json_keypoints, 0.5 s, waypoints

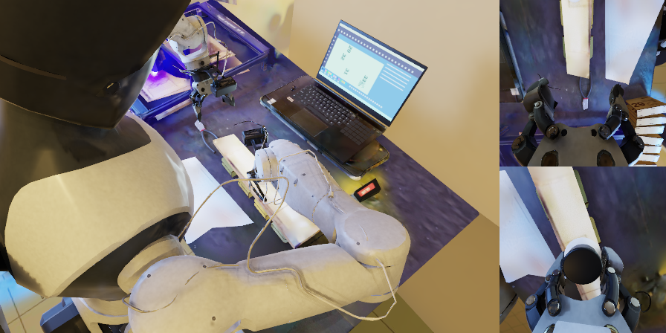R 394 40 87, 21 45 -87, 92 -40 1, 61. L 393 273 165, -3 -50 -87, -100 7 0, 103. Camera 6 -379 915, 37 46 -81, 78 -63 0
{"right": {"points": [369.7, -14.0, 191.5, 357.4, 56.4, 87.0, 431.1, 23.9, 87.6]}, "left": {"points": [397.4, 332.6, 268.5, 332.2, 277.3, 164.2, 454.6, 268.2, 164.8]}}

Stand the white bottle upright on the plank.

{"right": {"points": [368.8, -15.7, 234.4, 349.1, 57.8, 130.1, 436.7, 19.4, 130.4]}, "left": {"points": [397.4, 332.6, 268.4, 331.9, 277.5, 164.2, 454.7, 268.3, 164.6]}}
